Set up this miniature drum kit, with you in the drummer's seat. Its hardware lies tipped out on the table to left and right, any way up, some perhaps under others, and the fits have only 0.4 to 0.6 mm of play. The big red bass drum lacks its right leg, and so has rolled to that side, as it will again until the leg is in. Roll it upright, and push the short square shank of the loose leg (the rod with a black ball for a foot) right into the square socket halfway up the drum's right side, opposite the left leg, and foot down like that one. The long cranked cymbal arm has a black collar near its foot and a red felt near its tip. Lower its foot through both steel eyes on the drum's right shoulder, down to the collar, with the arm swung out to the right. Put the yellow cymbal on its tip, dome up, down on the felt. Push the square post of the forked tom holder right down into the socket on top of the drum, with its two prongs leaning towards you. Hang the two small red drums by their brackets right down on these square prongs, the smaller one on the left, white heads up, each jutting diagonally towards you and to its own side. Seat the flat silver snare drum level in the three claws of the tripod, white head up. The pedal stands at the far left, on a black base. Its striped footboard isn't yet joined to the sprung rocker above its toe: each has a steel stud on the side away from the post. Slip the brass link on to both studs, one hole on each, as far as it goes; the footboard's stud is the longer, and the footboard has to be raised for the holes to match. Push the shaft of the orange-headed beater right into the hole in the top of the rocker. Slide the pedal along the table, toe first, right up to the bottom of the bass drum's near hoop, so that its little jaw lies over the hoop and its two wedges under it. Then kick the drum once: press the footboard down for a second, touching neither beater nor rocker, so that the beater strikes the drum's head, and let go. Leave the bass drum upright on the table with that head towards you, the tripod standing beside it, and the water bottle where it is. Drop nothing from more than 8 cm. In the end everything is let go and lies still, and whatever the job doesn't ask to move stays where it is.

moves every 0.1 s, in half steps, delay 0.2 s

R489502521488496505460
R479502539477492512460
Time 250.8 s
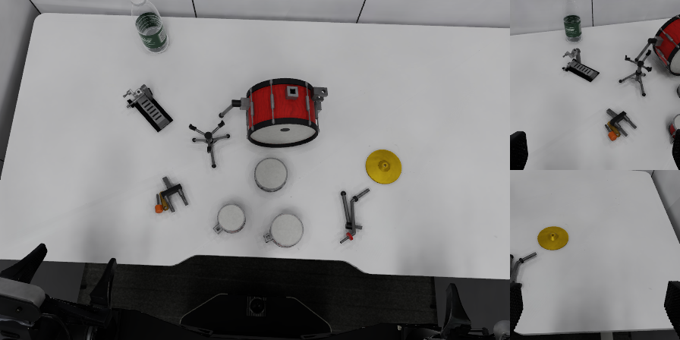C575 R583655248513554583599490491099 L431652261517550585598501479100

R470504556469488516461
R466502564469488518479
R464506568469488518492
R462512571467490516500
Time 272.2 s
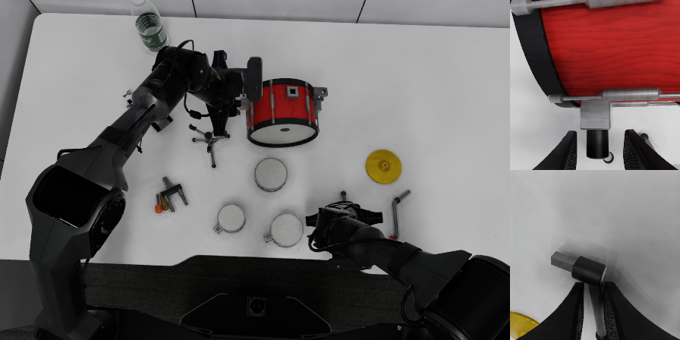C575 R547715286532591524406533500012 L487693340530594517501517401031

hold
R500500500500500500488 L500498500500502498469
R500500500500500500488 L500498500500502498469
R500500500500500500493 L498500500500500498485
R500500500500500500493 L500500500500500500486
R500500500500500500493 L498500500500500500486
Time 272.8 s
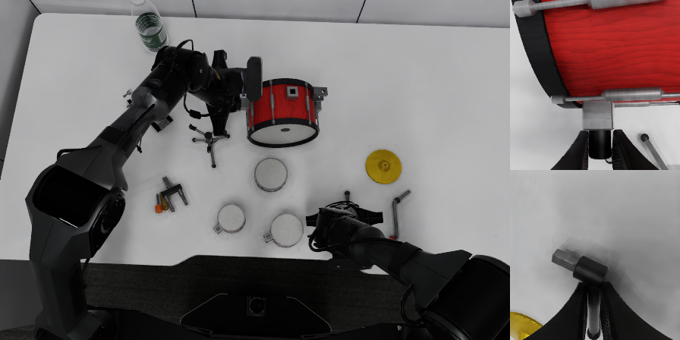C575 R547715286532591524406533500007 L487693341531594517501517401015

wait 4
R504474498500502502493 L494506500502500494490
R508448495502504504493 L490512501501500486490
R515440487505514512493 L486516501501500482490
R527442478507522516493 L486518501501500480490
R534456470509530521493 L486518501501500480490
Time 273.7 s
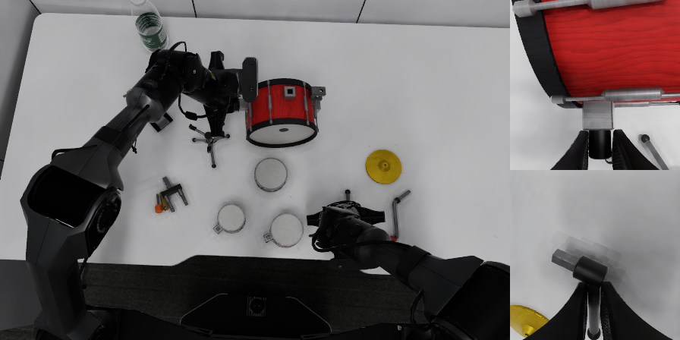C575 R547711286530592525405531501007 L486694341535592517501517402015

R536464466512534525493 L486520501503500480490
R532472464514538531493 L488520499503500478490
R528476466516538533493 L488520499501498478490
R520480471516538535493 L494514500501500486490
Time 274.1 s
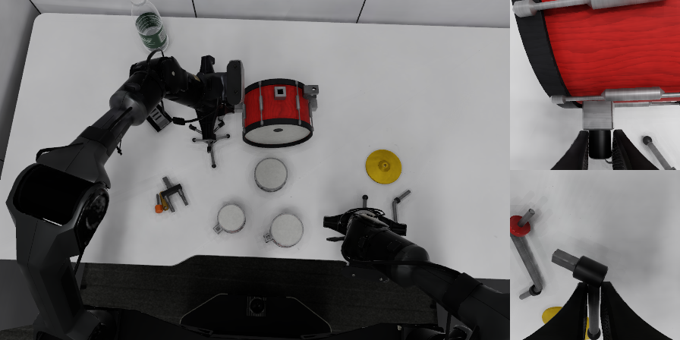C575 R553704281524594525403520516007 L483697341546587517503518402015

R516482475516538535493 L498506500502500494490
R501488490514538535493 L498506500
R488490505514538535493 L498506500
R474494526512538537493 L500506500
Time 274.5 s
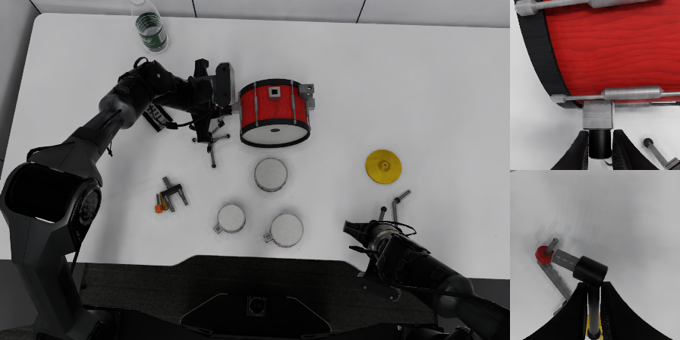C575 R558702275513595529407502536007 L482699340553583518504518402015

R464496538510538537493 L498506500
R459498549510538537493 L498506500
R455498555510538537493 L500506500
R458496561510540537493 L498504500
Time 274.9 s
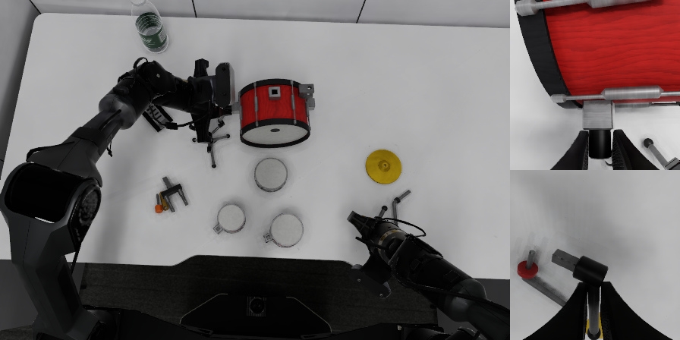C575 R555702278503595532417484554007 L482699340553583518504518402015

R460494565510540537493 L500504500
R462494567510540537493 L500504500
R464492568510538537493 L500504500
R468490570510538537493 L500504500
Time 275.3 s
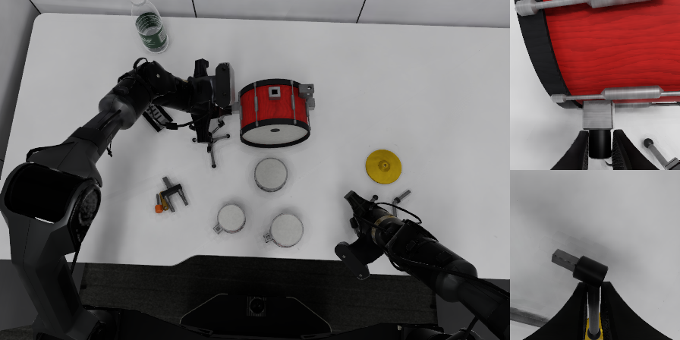C575 R549704286493593536434468568007 L482699340553583518505518402015

R472488570510540537493
R477488572512540537493
R479488574512540537493
R483486575513540539493
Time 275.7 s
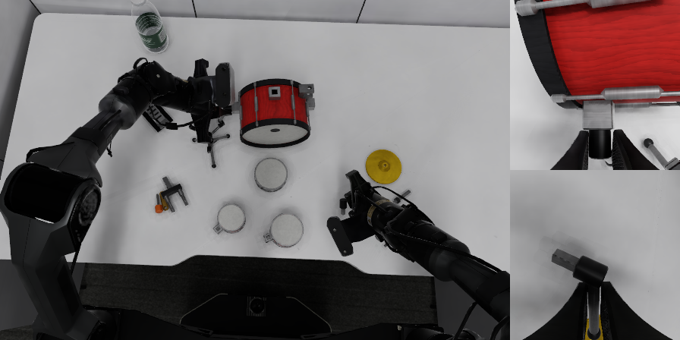C575 R546704295485589542456456578007 L482699340553583518505518402015

R485484577513540539493
R491482579513540539493
R493482579512538537493
R497482578514536537493
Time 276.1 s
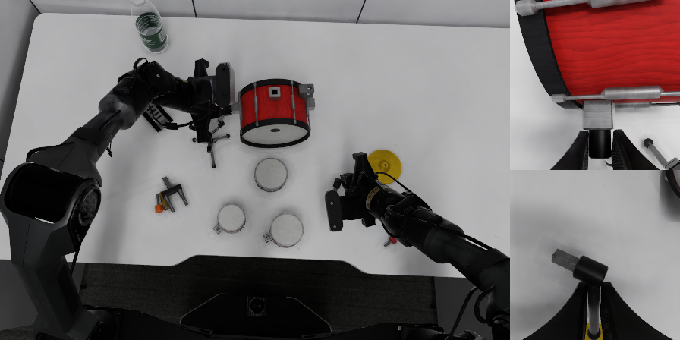C575 R544705305479584550483447583007 L482699340553583518505518402015

R501482578514536537493 L500504500
R507480578516538537493 L500504500
R509478578517538539493
R515476579516538537493
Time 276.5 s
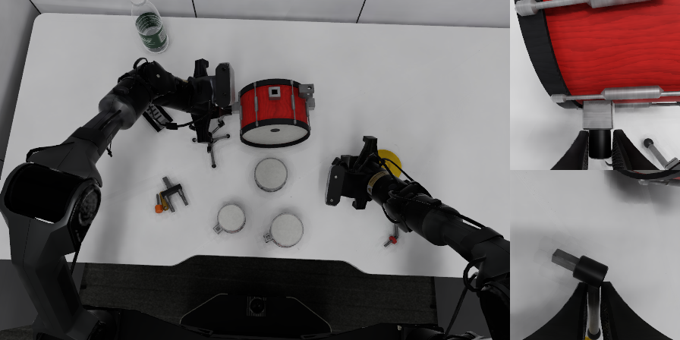C575 R544705315475577558510442581007 L482699340553583518505518402015

R517476579517538539493
R523476577519538539493
R527474576519538539493
R527474574519536539493
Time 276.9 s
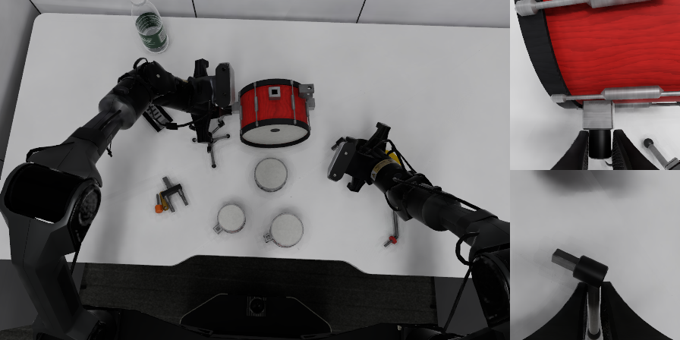C575 R547705325474569567536442573007 L482699340553583518505518402015

R525474571521534539493
R510476563521532541493
R498476556521528543493
R483478547521522543493
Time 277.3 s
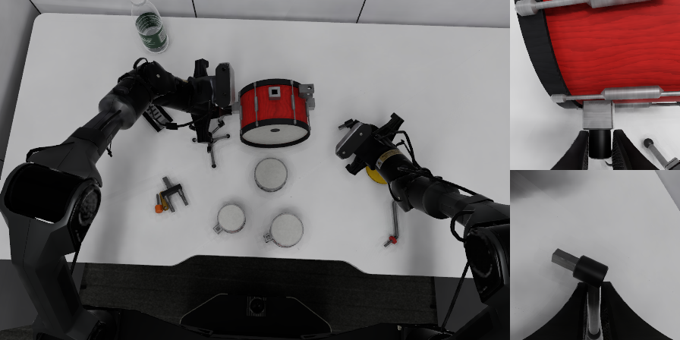C575 R551705334476560576560447560007 L482699340553583518505518402015

R476480538519518539493
R476482530514514531493
R479486521510510523493
R479488517509508521493
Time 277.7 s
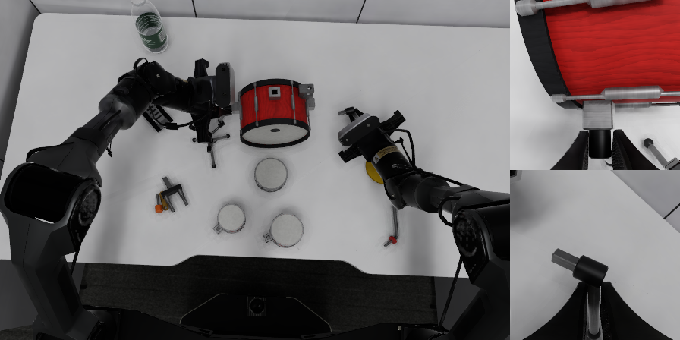C575 R550705341475548584576457548007 L482699340553583518505518402015

R479490515509508521493
R479492515510508523493
R477494516510508525493
R481494511507506520493
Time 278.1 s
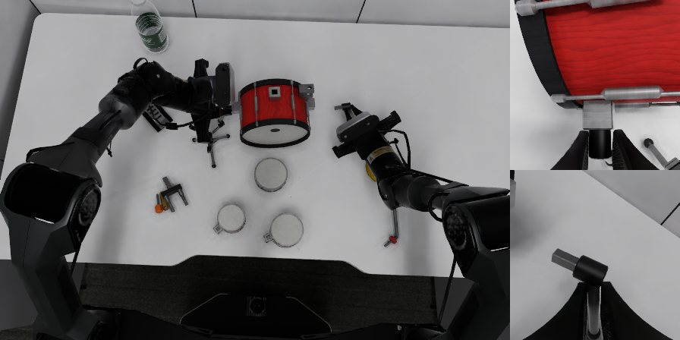C575 R548704342474542587583463542007 L482699340553583518505518402015

R487496509503504514493
R490498507501502508493
R492498505
R492498505
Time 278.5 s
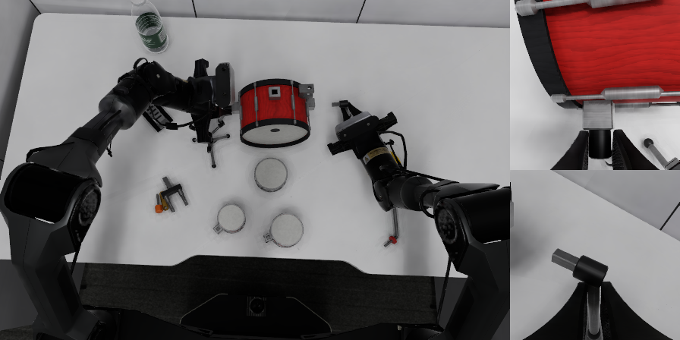C575 R546704344473536589587469539007 L482699340553583518505518402015

R492498505
R494498502
hold
hold
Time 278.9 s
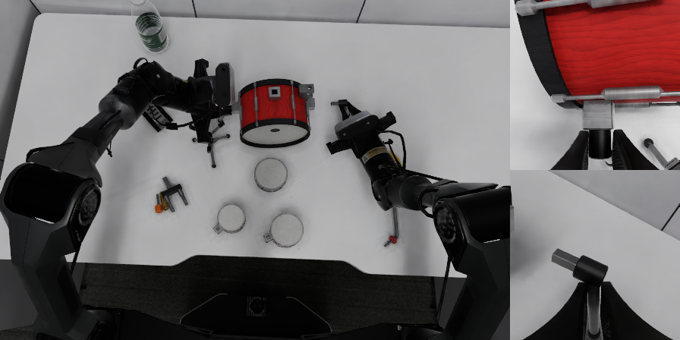C575 R545703344473536589587470538007 L482699340553583518505518402015

hold
R488498501
R478498499502500498493
R478498499
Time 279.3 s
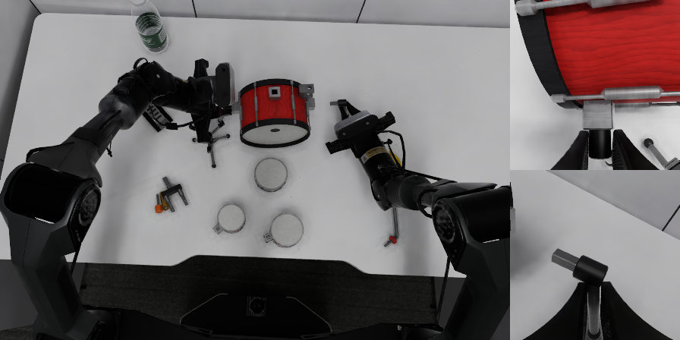C575 R545703344473536589588471538007 L482699340553583518505518402015

R482496499
R486496499
R486496499
R488496501
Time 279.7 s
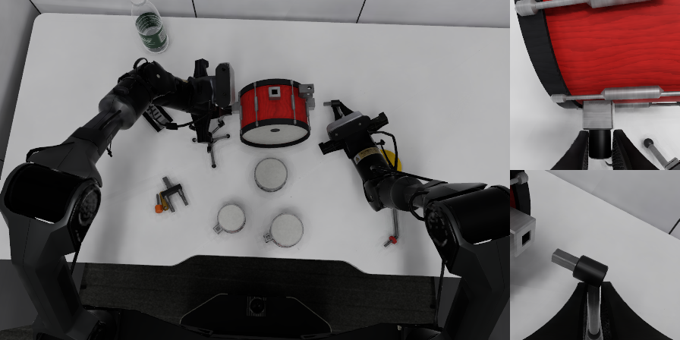C575 R541703344473535589588471538007 L482699340553583518505518402015

R488496501
R488496503
R490496503
R494496502
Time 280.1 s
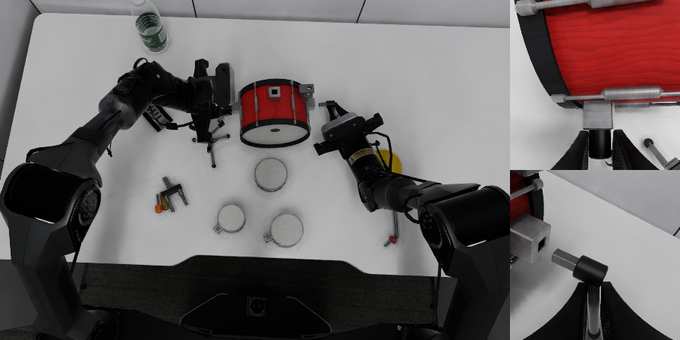C575 R539703343473536589588471538007 L482699340553583518505518402015

R498496502
R502496502 L500504500
R502496502
R502496502
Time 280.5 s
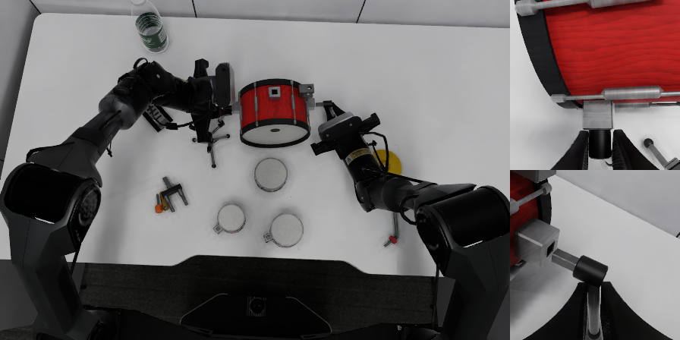C575 R537703343473536589588471538007 L482699340553583518505518402015

R502496502
R502496502
R502496502
R502496502
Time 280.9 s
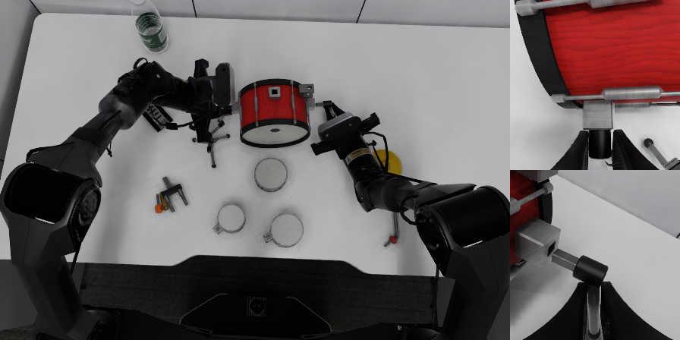C575 R537703343473536589587470538007 L482699340553583518505518402015

R502496502
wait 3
R498496500502502498493
R496496502
R496496502
R494496502
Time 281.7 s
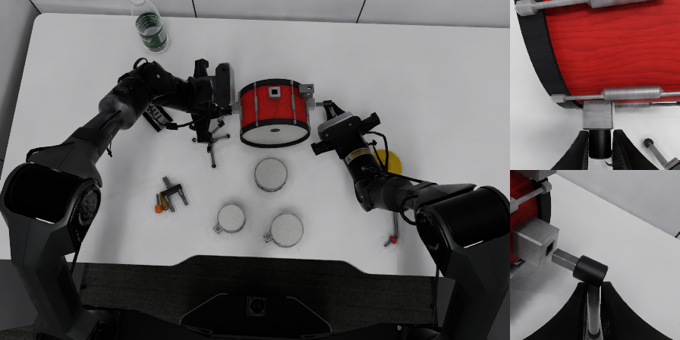C575 R538703344474536590587469538007 L482699340553583518505518402015

R494496500
R492496501
R490496501
R488496501
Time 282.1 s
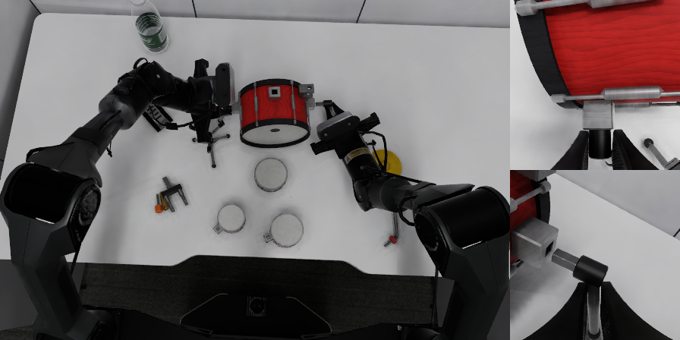C575 R537703344475536590587469537007 L482699340553583518505518402015

R488496501
R490496501
R492496501
R492496501
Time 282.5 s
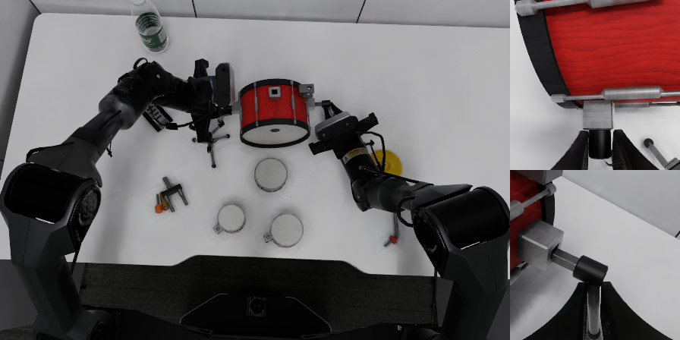C575 R537703344475536590588469537007 L482699340553583518505518402015

R492496501
R492496501
R492496501
R492496501
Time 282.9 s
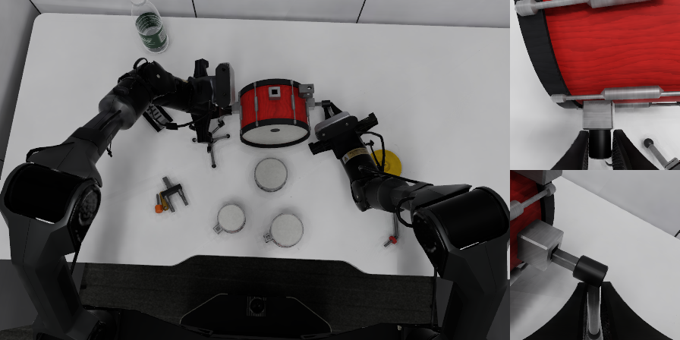C575 R537703344475536590588469537007 L482699340553583518505518402015

R494496500
R494496500
R494498500
R494498500
R494496500
R494498500
R494498500
R496498500
R496498500
R496498500
R496498500
R496498500
R496498500
R496498500
hold
R500500500
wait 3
R504498500
R506498498
R506498498
R506498498
R506498498
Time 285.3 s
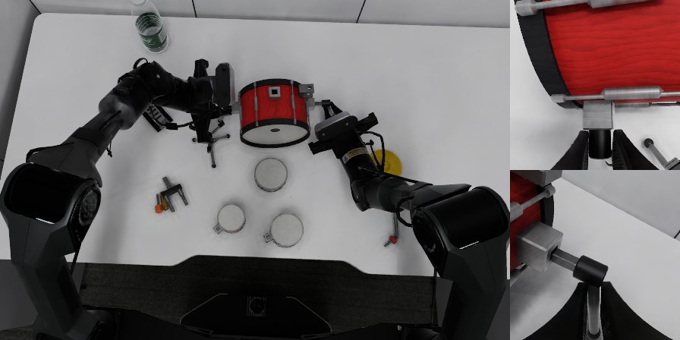C575 R537703344475536590588469537007 L482699340553583518505518402015

R506498498
R506498498
R504500498
R504500498
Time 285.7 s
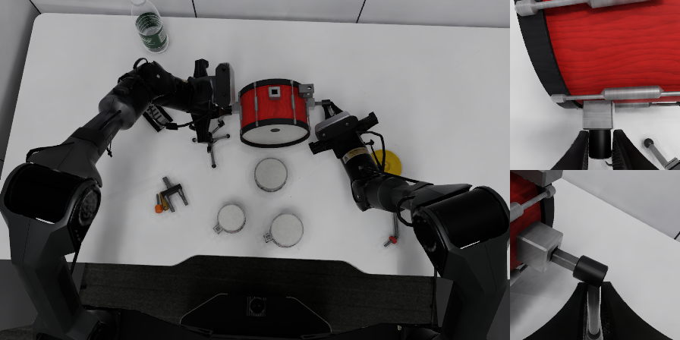C575 R537703344475536590587468537007 L482699340553583518505518402015

R504500498
R506502500
R508504499
R508504499
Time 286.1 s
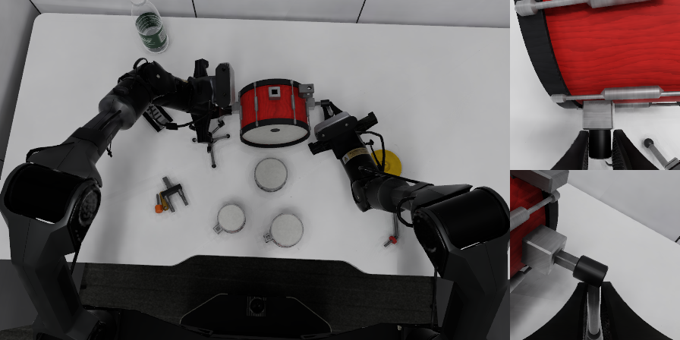C575 R536703344474535590587468538007 L482699340553583518505518402015

R508504499
R508504499
R506504500
R506504500
R506504500
R506504500
R506502500
R504502500
R504502500
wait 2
R496504502498502502493
R490506505
R490506505
R486504505
R482504505
R476504506
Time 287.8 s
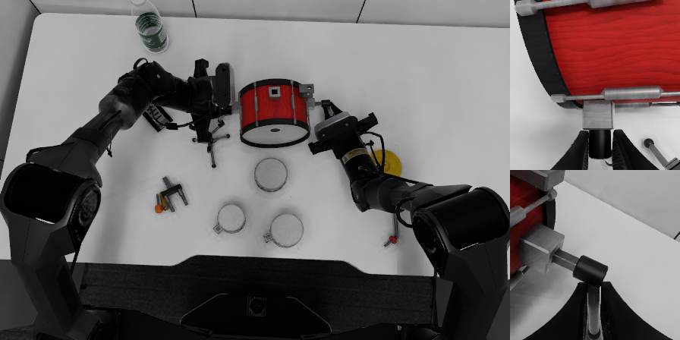C575 R536703344475536590588469536007 L482699340553583518505519402015

R472504506
R472504506
R500500500500500500493
hold
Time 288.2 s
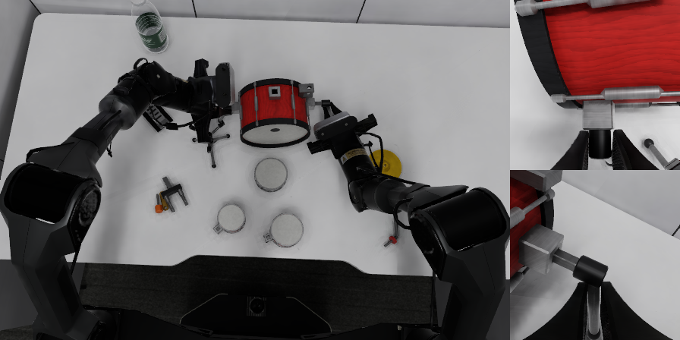C575 R536703344477536591589470534007 L482699341553583518505518402015

hold
R494500502
R494500502
R494500504502494498493
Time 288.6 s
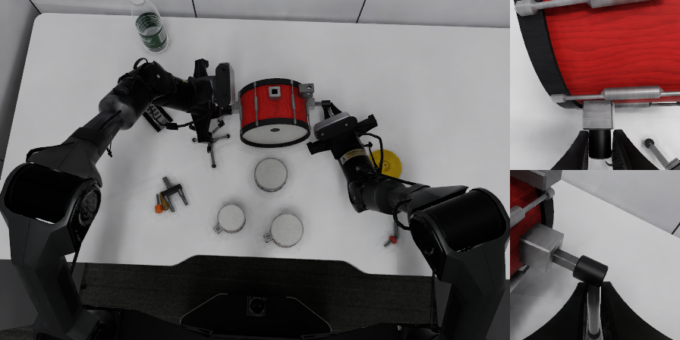C575 R536703343478536590589471534007 L482698341553583518505519402015

R495502508504490498493
R495502508504492498493
R494502506504494500493
R496502504
R498502504
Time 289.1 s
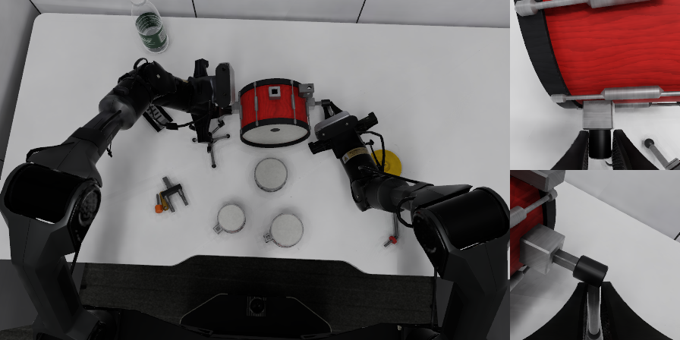C575 R536703344474535590587469537007 L482699341553583518505519402015

R498502504
R500502504
hold
hold
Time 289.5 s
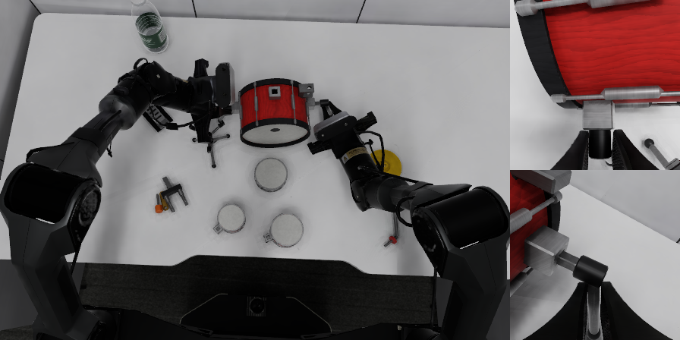C575 R536703344473535590587468538007 L482699341553583518505519402015

hold
hold
hold
R494502498
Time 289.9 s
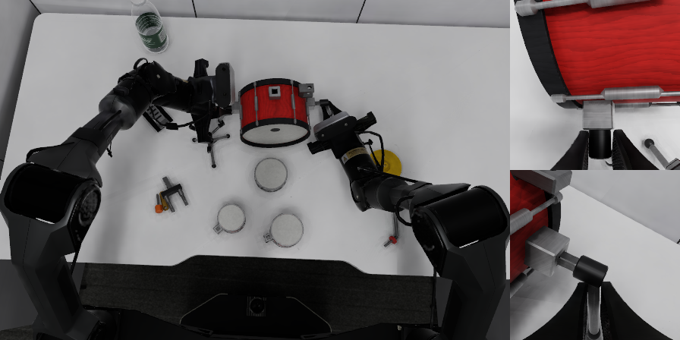C575 R535703344473534590587469538007 L482699341553583518505519402015

R488502499
R492504499
R488504499
R490502497
R488502497
R486502497
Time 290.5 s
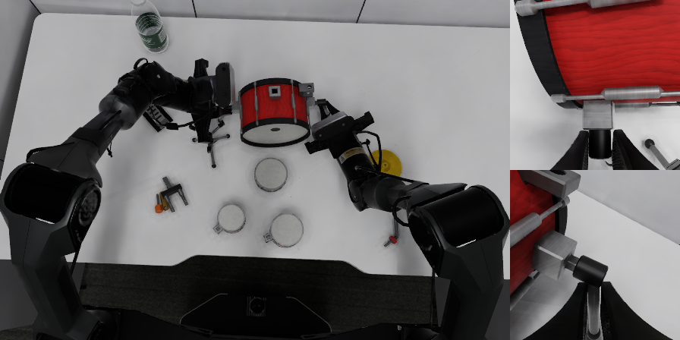C575 R534703344473534590587469538007 L482699341553583519505519402015

R490502497
R492502497
R492502499
R490502499
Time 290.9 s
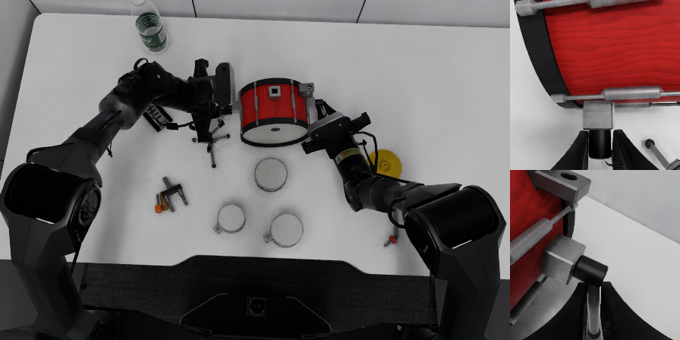C575 R533703344474534590588470537007 L482699341553583519505519402015

R488502497
R486502497
R484502497
R482502497
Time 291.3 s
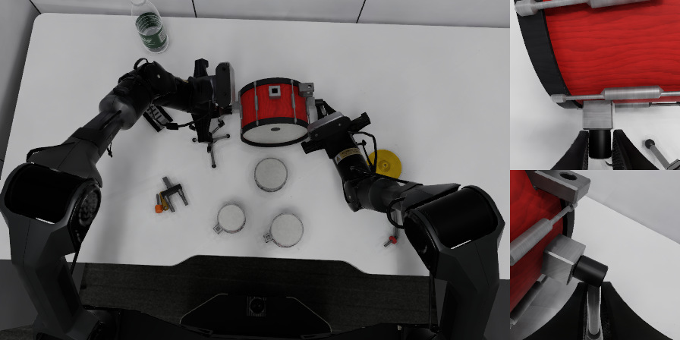C575 R533703344474534591588470536007 L482699341553583519506518402015

R482502495
R484502495
R484502495 L500502496
R482502495 L500502496
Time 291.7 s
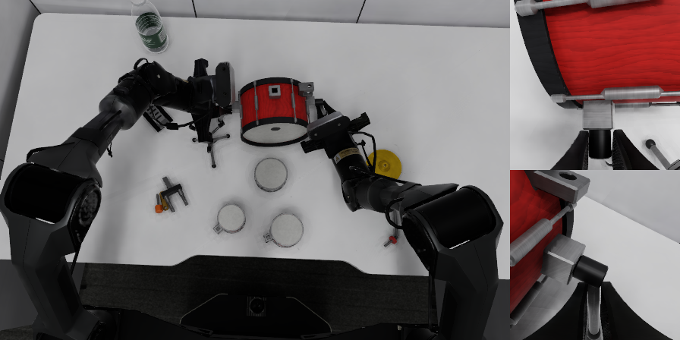C575 R533703344475533591589470535007 L482699341553583519506519402015

R484502495 L500502496
R484502495
R484502495 L500502496
R484502495 L500502496
R486502495498494500493 L500502496
R488502493496490502493 L500502496
R488502493496492502493 L500502496
R488502493498492500493 L500502496
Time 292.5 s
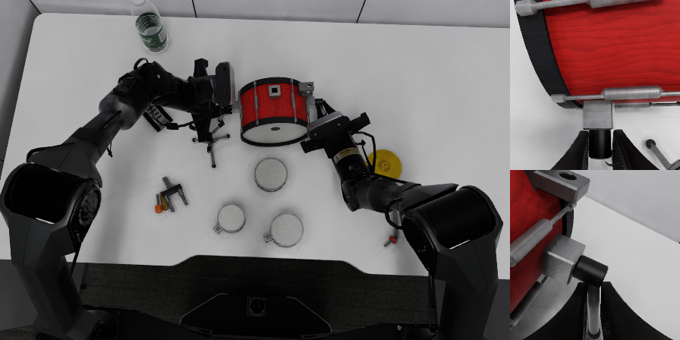C575 R533703344475534591589470535007 L482699341553583519506519402015

R488502493498494498493 L500502496
R490502493498494498493 L500502496
R490502493 L500502496
R490502493 L500502496
